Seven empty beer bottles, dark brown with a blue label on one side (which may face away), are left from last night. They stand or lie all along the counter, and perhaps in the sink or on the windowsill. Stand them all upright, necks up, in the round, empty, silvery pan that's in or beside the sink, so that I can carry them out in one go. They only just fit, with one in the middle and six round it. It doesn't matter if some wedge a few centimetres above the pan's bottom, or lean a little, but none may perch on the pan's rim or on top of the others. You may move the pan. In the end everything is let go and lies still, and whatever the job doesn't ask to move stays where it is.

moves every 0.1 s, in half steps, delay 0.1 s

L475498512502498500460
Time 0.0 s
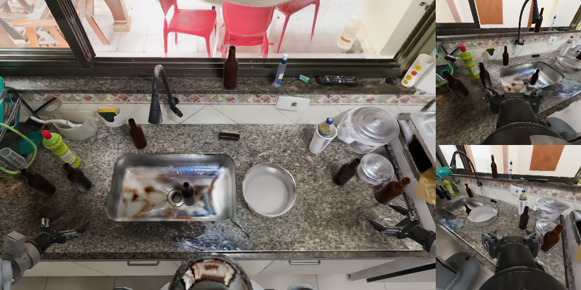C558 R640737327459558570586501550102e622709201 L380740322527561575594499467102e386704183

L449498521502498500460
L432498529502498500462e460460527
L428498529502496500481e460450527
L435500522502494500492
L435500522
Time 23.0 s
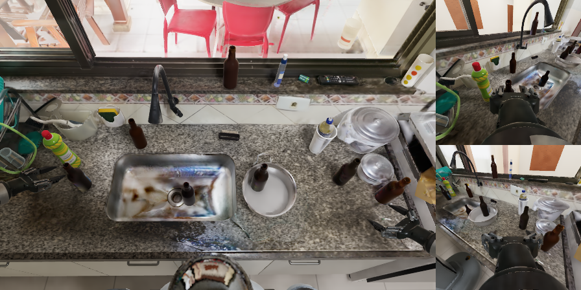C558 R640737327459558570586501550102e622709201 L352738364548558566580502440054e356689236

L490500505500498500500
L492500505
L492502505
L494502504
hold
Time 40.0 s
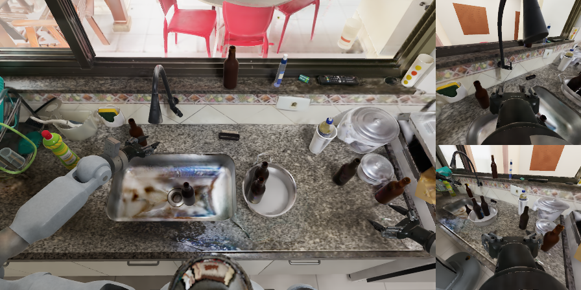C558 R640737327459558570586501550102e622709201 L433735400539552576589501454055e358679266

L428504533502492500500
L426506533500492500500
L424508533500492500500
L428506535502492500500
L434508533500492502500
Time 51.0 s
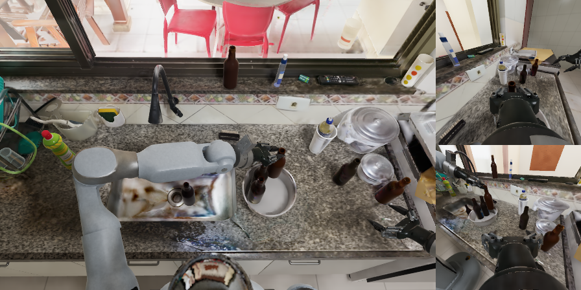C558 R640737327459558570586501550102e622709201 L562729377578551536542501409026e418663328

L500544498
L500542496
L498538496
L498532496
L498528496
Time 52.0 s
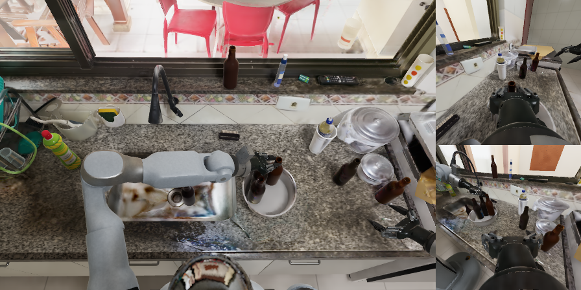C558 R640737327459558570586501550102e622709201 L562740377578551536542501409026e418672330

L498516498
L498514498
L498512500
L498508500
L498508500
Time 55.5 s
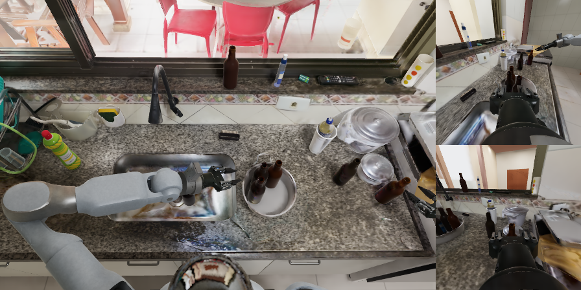C558 R684741351475538589596499527056e635703225 L519737358578550537542501409040e376672302

L440514466
L440514466
L438514466
L440514468
L440514468
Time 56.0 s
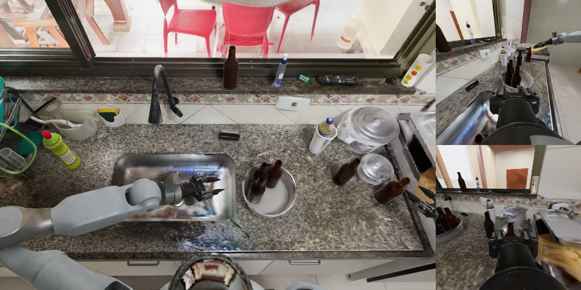C558 R685741351475538589596499527056e635703226 L502740350578550537542501409040e365676285

L438514466
L440514468
L442514470
L440514470
L442514472
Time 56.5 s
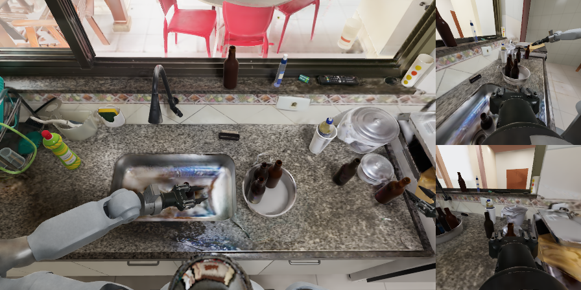C558 R685741351476537589596499527056e635703226 L486744343579550537542501409040e357682265

L465506482
L473504486
L473506484
L471508486
L477506488
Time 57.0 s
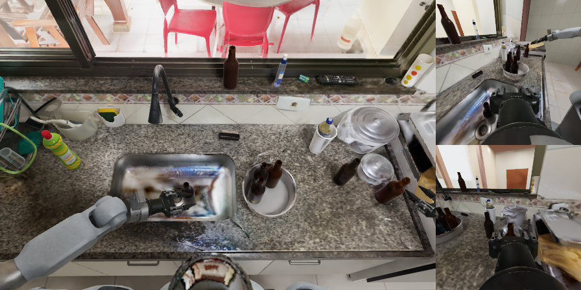C558 R685741351476537589596499527056e635703226 L478746339579550537542501409040e355686251

L481504491
L485504493
L488504495
L490504495
L490504495
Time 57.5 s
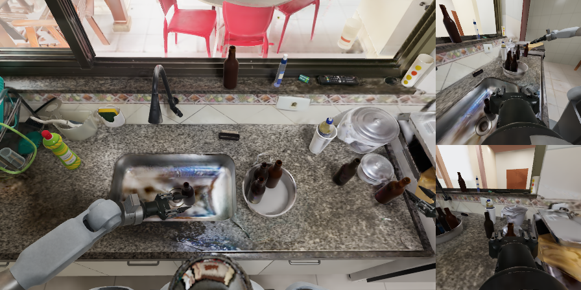C558 R685741351476537589596499527056e635703226 L475747337579550537542501409040e355688245

L490504495
L490502497
L492502499
L494500500
hold
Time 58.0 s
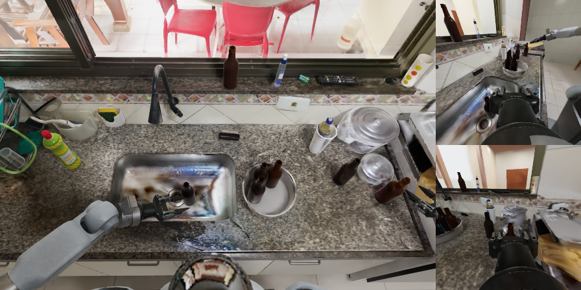C558 R685741351476537589596499527056e636702227 L473747336579550536542501409040e355689243

hold
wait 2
R494510524
R485520549
R479522552498498500490
R483520541498500500490
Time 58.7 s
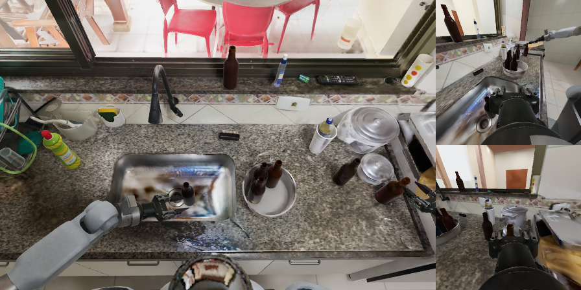C558 R683743358475537590596499527054e637701229 L473747336579550536542501409040e355689242

R493512520498500500460
R494506506498498500460
R500500500500500500462
R500500498500500500474
R500500498500500500474
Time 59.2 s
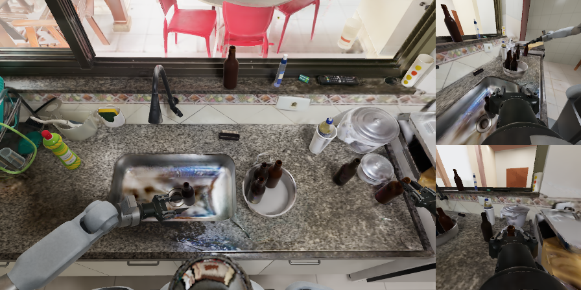C558 R682745361476538589596500526027e637700232 L473747336579550536542501409040e355689242

R500500500500500500474
R496478498
R494456498
R470428502
R448420502502496500490
R430436501504494502490
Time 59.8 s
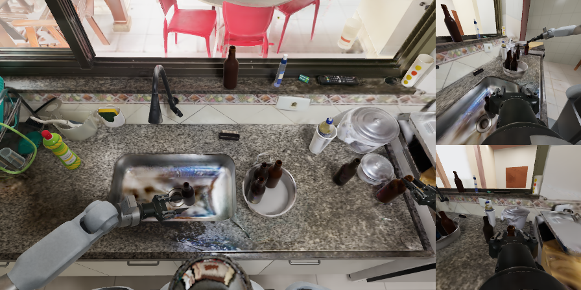C558 R677735360476539589596500526027e636702227 L473747336579550536542501409040e355689242

R424460501
R428480497
R425486495502496500490
R422490497502494500490
R424496497
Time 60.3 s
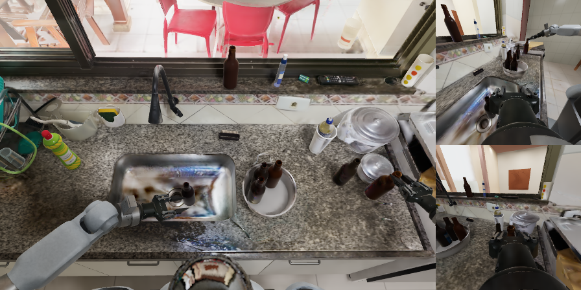C558 R660729360473538589596501529027e632708218 L473747336579550536542501409040e355689242

R424492499500494500490
R422490499500494500490
R426490499502494500490
R424488499502494500490
R424488501502494500490
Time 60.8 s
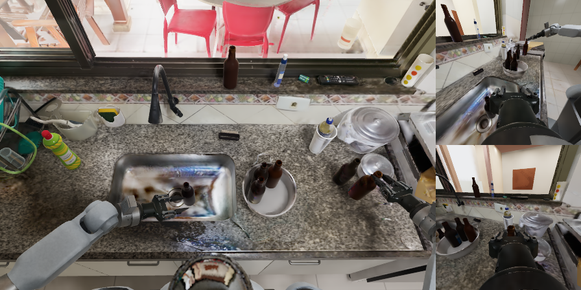C558 R642728359470538587595501532027e628711212 L473747336579550536542501409040e355689242

R424484503502492500490
R426484503500492500490e497490488
R426480503502492498490e499486490
R426482503502492498490
R426478505500492500490
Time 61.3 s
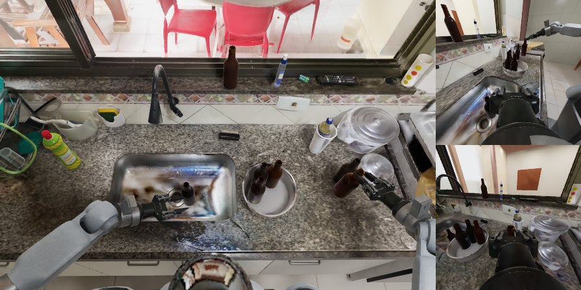C558 R624725360465538586592500538027e627710210 L473747336579550536542501409040e355689242

R426478505500492500490
R428474507502492498490
R426472505502490498490e508474501
R426468505502490498490e510468503
R430474505502492498490
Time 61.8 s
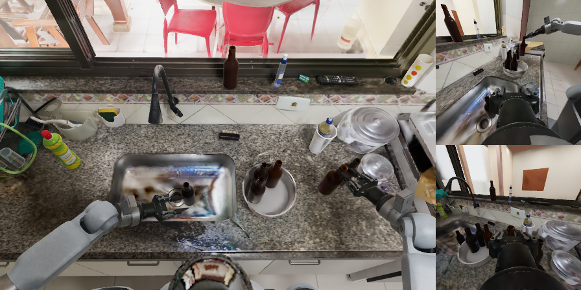C558 R607719362460538583590500544027e628708210 L473747336579550536542501409040e355689242

R428474503500492500490
R426472503500490500490
R428468503502490498490e513472513
R430468503502492498490e513466511
R428470501500492498490
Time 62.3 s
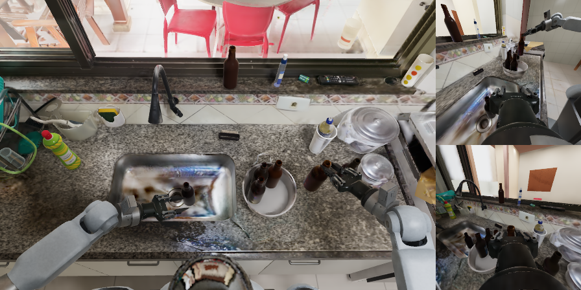C558 R591713362455538581587500549027e631704213 L473747336579550536542501409040e355689242

R430472501500492500490
R430470501502490500490
R430468501502490498490e516472525
R432466503500492498490e516468527
R428474501500492498490
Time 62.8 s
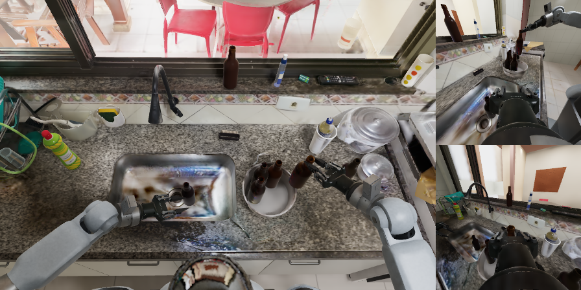C558 R574706363450538577584500555027e634699219 L473747336579550536542501409040e355689242

R430482501500492500490
R436484498500492500490
R456488501502494500490
R466500500502494500490e507478512
R472512500e505476508
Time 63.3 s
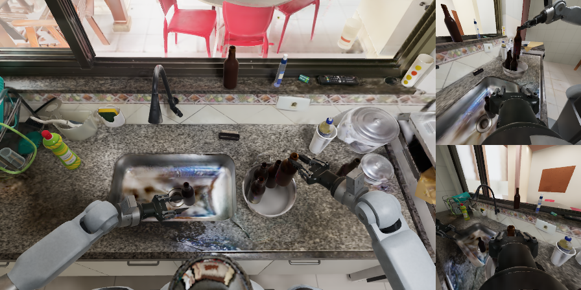C558 R561703363445538575581500559027e636695225 L473747336579550536542501409040e355689242

R474518500
R478514499500496500490
R482510499
R486510499
R488508501
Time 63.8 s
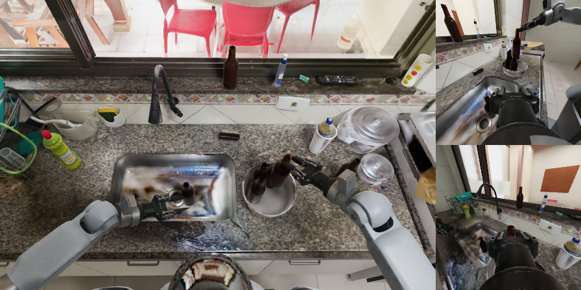C558 R557706363444538574580500560027e637693226 L473747336579550536542501409040e355689242

R488508501
R488508499
R488508499500498500490e502484506
R490504499e502486506
R496500500
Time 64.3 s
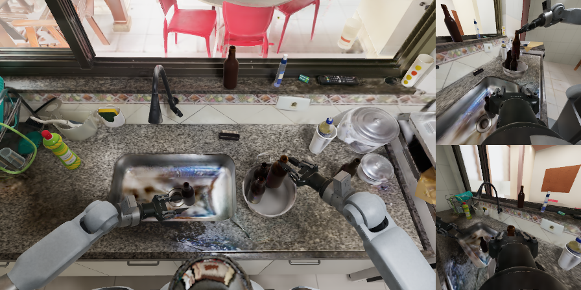C558 R555708363444538573579500561027e637691227 L473747336579550536542501409040e355689242

hold
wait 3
R500528502
R500558502500500498490
R502582498
R502554498
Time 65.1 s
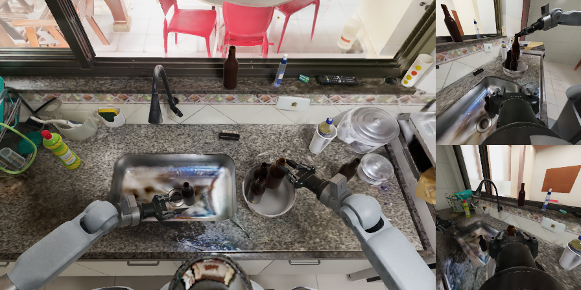C558 R554717364444538573579499561027e637690227 L473747336579550536542501409040e355689242

R502556498
R502564502
R502576498
R500556498
R500546498
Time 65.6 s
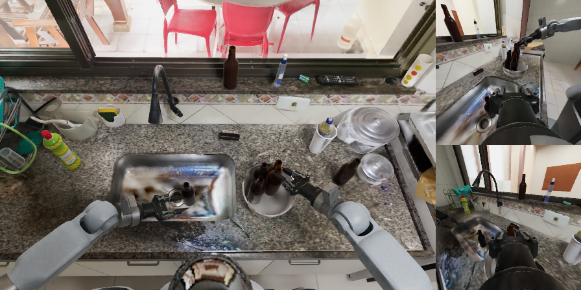C558 R554731363444539573579499561027e638688228 L473747336579550536542501409040e355689242

R500538500
R500536500
R500528500
R500524498e500510502
R500520498e500510502
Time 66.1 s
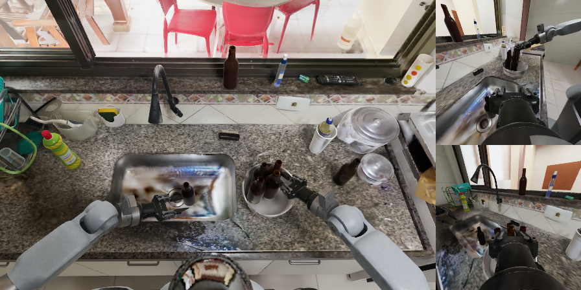C558 R554738363444539573579499561027e638687230 L473747336579550536542501409040e355689242

R500514500
R500512502
R500514500
R500514500
R500510500
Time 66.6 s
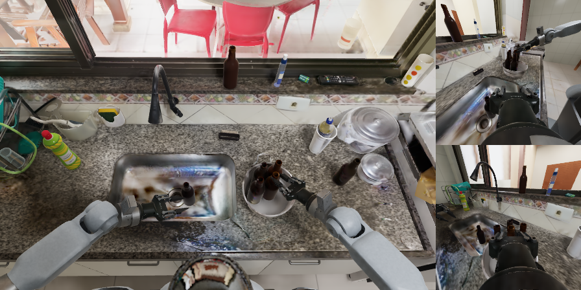C558 R554741363444539573579499561027e638688231 L473747336579550536542501409040e355689242

R500506500
hold
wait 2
R500502498502500498515
R500502500502500498515
R500500498500500500513
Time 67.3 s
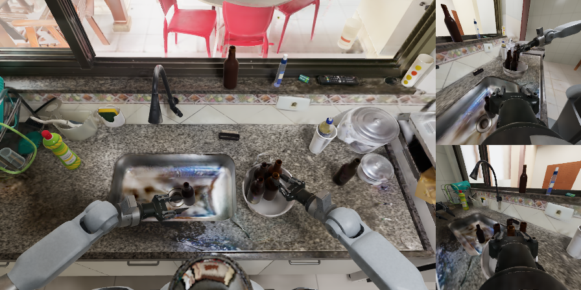C558 R554742364444539573579498561037e638688231 L473747336579550536542501409040e355689242

hold
hold
hold
hold
R511478489 L491520517498498502515
R525454478 L480538533498496504515
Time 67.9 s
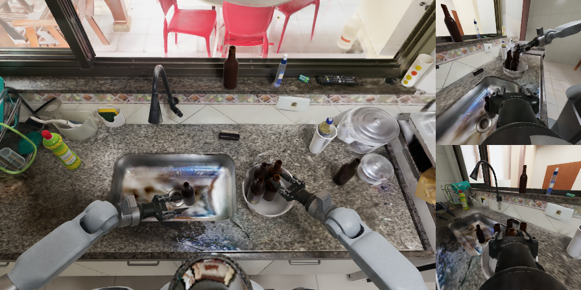C558 R555742362444540573579499561040e637689229 L472748337578550537542501409044e355689244

R545442483 L473550546496494504511
R557450488500504500500 L471552548496494504500
R558462494500506498500 L475546540498494504500
R562476502500506498500 L475546540498494504500
R571490507500506498500 L473548542496494504500
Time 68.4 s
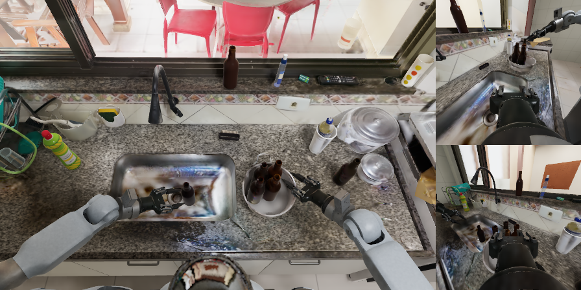C558 R566731358445541573580499560040e634691217 L466759347575554539546501411055e356685254

R573498509500508498500 L473546542496494504500
R573502509500508498515 L473546542498494504500
R575504511498508498515 L475550544498494502500
R573504513498508498511 L475546540496494502500
R573504511498508498500 L489548539496494504500
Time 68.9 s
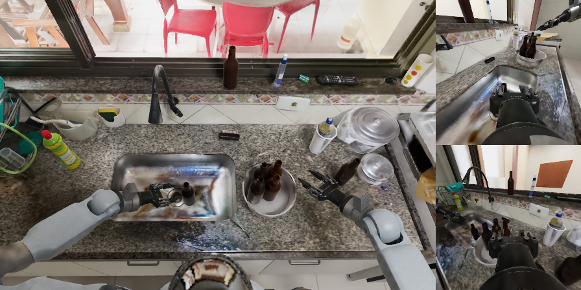C558 R584732360450542576583499555054e633691214 L460771358571557541550501413055e357683266

R577506511498506498500 L505550544498496504500
R573506509498506498500 L510548535
R573506511498508498500 L501528520
R573506511498508498500 L496512506
R571506511498506498500
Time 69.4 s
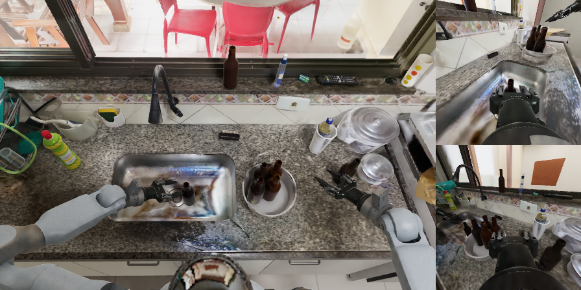C558 R601733362455544577586500551055e633691214 L461779365569559542551501414055e360683276

R569506511498506496500
R573504513498506496500
R569504509498506498500
R571506511498506498500
R573508511498506498500
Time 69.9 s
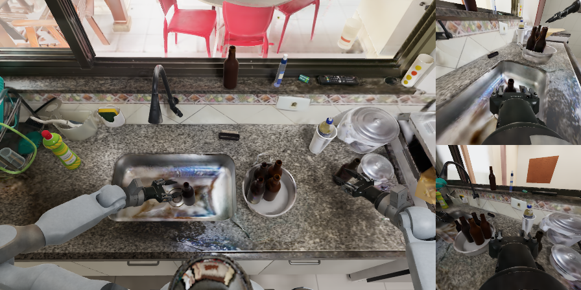C558 R618735364459547578588499547055e634691217 L461779365569558542551501414055e360683276

R569506511500506498500
R571506511498506498500
R569508509498506498500
R563506510498506498500e505506518
R543504507
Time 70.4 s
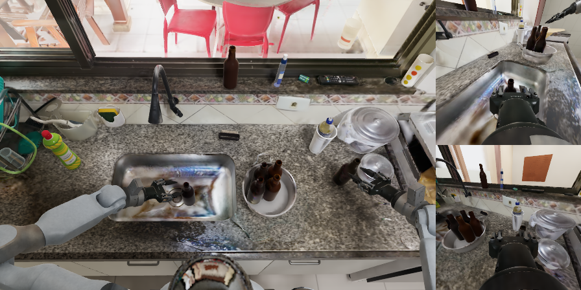C558 R634737366463549579591499542055e636690221 L461779365569558542551501414055e360683276

R529506516500504498500
R523510518
R519510519
R517508515498502500500
R513506511
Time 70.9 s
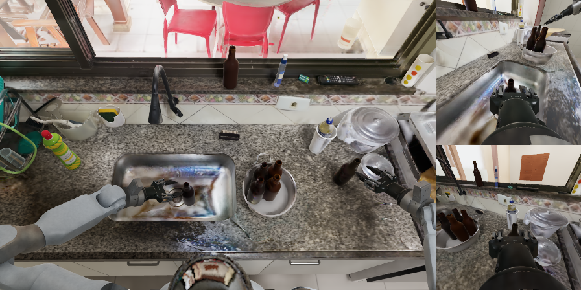C558 R640739370465549580591499540055e637690225 L461779365569558542551501414055e360683276

R509504509
R509504509
R507504510
R507506508
R507506508500502500500
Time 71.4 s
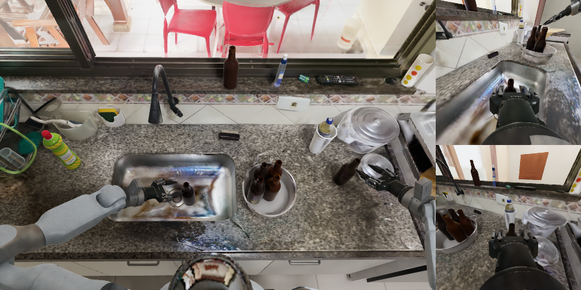C558 R642739372466550580592499540055e637690227 L461779365569558542551501414055e360683276

R506504506
R502502504
hold
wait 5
L521514513500498500500
L540530525
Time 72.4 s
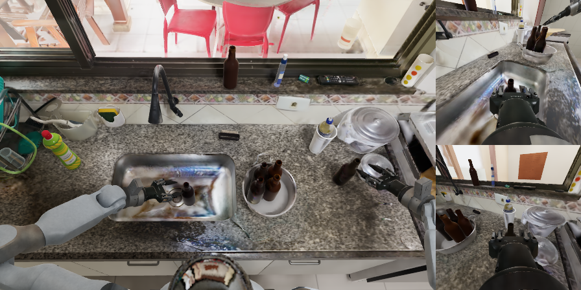C558 R643740372467550580592499539055e638690228 L462780366569558543552501415055e361683279

L544532523500500500491
L532526522502498500491
L515512513502498500460
L506502504500500500460e507492514
L500496504500500500462e505490508
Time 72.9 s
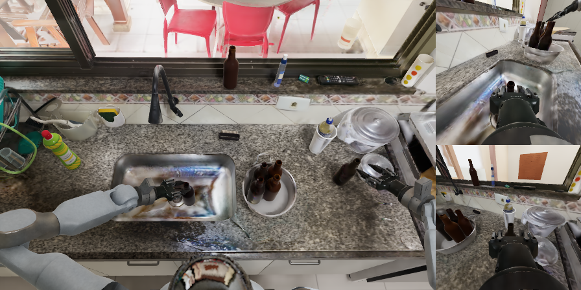C558 R643740372467550580592499539055e638690228 L469785369569558543553501415028e365684288

L500496504500500500474
L498496502500500500474
L500496502502500500474
L502474502
L504452500
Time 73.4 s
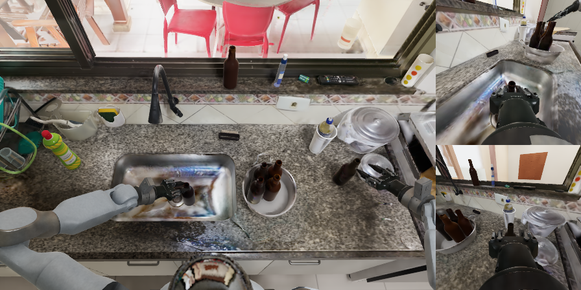C558 R643740372467550580592499539055e638690228 L468785369568559544553501415028e365682288

L518422493
L531404486
L549396479
L558400470
L568408463
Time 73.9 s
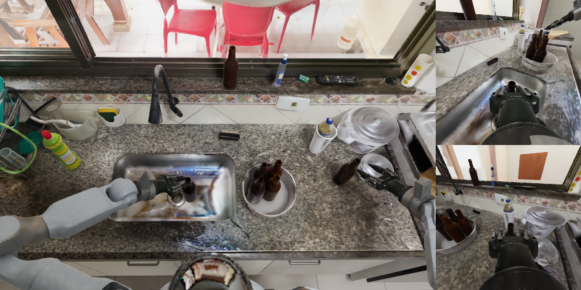C558 R643740372467550580592499539055e638690228 L475764366568559544554501416028e363678282

L573414459
L579420457
L581422454
L581424454
L581426456
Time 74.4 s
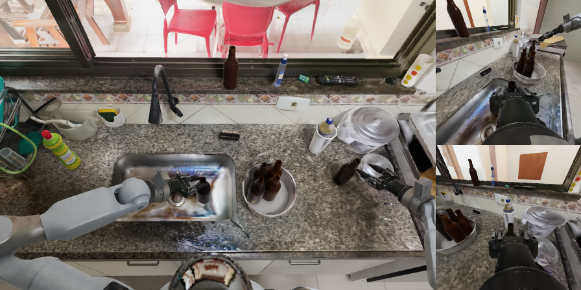C558 R643740372467550580592499539055e638690228 L492745357568559544554501416028e365673284

L583430456
L583432456
L583432456
L583434458
L584434462
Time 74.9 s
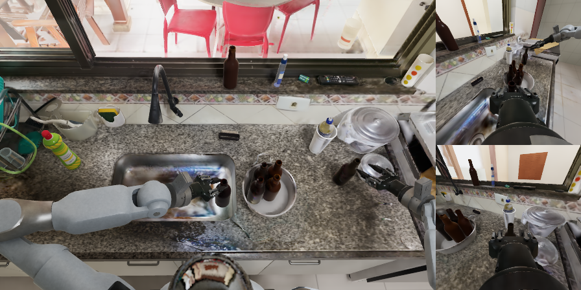C558 R643740372467550580592499539055e638690228 L512729348568559544554501416028e374663296

L584434464
L584432472
L585432478
L586430494
L588428504
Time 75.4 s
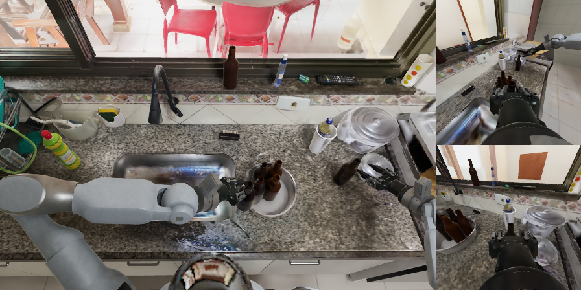C558 R643740372467550580592499539055e638690228 L533714340568559543553501415028e391650308

L587430518
L588432528
L560468528
L533496520
L517516511
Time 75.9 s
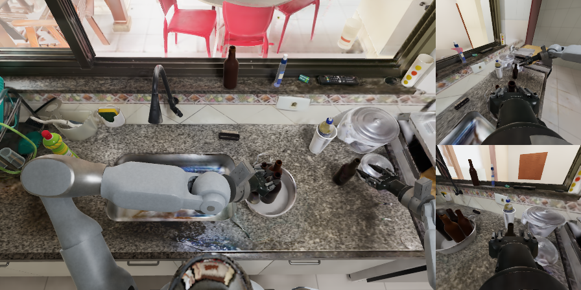C558 R643740372467550580592499539055e638690228 L550704344569558543553501415028e408642315

L515514509
L511512509
L509508507
L508508505
L508506505
